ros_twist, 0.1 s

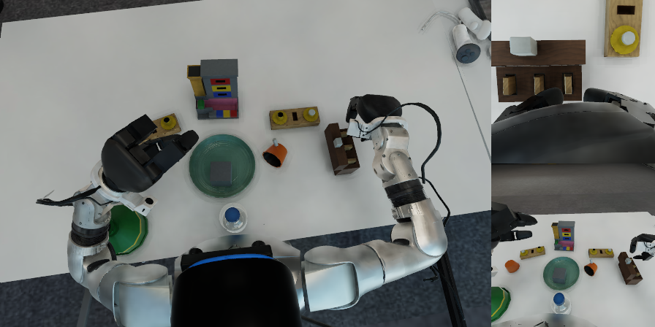R 316 -306 101, 2 26 -97, 100 2 2, 20, tips -22 68 121, -23 103 122, -53 48 55. L 235 68 308, 48 -80 -37, -30 -54 78, 52, tips 28 51 122, 32 120 119, 58 47 55. Camera 61 -17 725, 29 -3 -96, -10 -100 0

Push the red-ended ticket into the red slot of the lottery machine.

right_twist: {linear: {x: 0.000, y: 0.000, z: 0.000}, angular: {x: 0.00, y: 0.00, z: 0.00}}
right_gripper: {position: 0.016}
right_thumb: {thumb_x: 0.000, thumb_y: 0.000, thumb_z: 0.000}
right_index: {index_x: 0.000, index_y: 0.000, index_z: 0.000}
right_middle: {middle_x: 0.000, middle_y: 0.000, middle_z: 0.000}
left_twist: {linear: {x: -0.133, y: -0.121, z: -0.079}, angular: {x: -0.06, y: -0.75, z: -0.84}}
left_gripper: {position: 0.046}
left_thumb: {thumb_x: -0.003, thumb_y: 0.010, thumb_z: 0.000}
left_index: {index_x: 0.000, index_y: 0.000, index_z: 0.000}
left_middle: {middle_x: 0.000, middle_y: 0.000, middle_z: 0.000}
